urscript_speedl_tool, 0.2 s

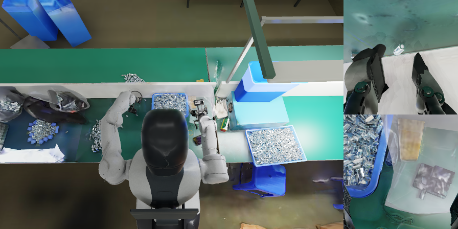R 193 1130 504, -16 59 79, 98 2 18, 121. L -299 1293 664, 15 90 42, -94 0 34, 28. Camera 1319, 0 93 37, 100 0 0

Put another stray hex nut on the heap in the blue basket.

speedl(in_tool([0.000, 0.000, 0.000, 0.00, 0.00, 0.00]), a=5) # right
rq_move(0) # right
speedl(in_tool([0.015, -0.002, 0.024, 0.00, 0.00, 0.00]), a=5) # left
rq_move(194) # left
